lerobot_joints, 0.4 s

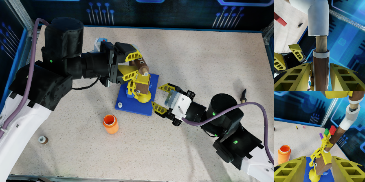R joints 36 68 42 15 -23 -30, 282 -23 267, 50 85 -17, 82 -40 41, 39. L joints -23 83 90 -35 42 -97, 324 43 377, 34 -87 -37, 53 -14 83, 30. Camera 34 34 826, 43 1 -90, 4 -100 1
{"right_j1.pos": 35.9, "right_j2.pos": 68.2, "right_j3.pos": 41.9, "right_j4.pos": 15.5, "right_j5.pos": -23.2, "right_j6.pos": -29.6, "right_grip.pos": 42, "left_j1.pos": -22.9, "left_j2.pos": 82.9, "left_j3.pos": 90.3, "left_j4.pos": -35.2, "left_j5.pos": 41.7, "left_j6.pos": -96.9, "left_grip.pos": 32}

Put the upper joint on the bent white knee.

{"right_j1.pos": 35.9, "right_j2.pos": 68.2, "right_j3.pos": 41.9, "right_j4.pos": 15.5, "right_j5.pos": -23.2, "right_j6.pos": -29.6, "right_grip.pos": 42, "left_j1.pos": -23.0, "left_j2.pos": 83.0, "left_j3.pos": 89.5, "left_j4.pos": -34.6, "left_j5.pos": 42.0, "left_j6.pos": -96.9, "left_grip.pos": 0}
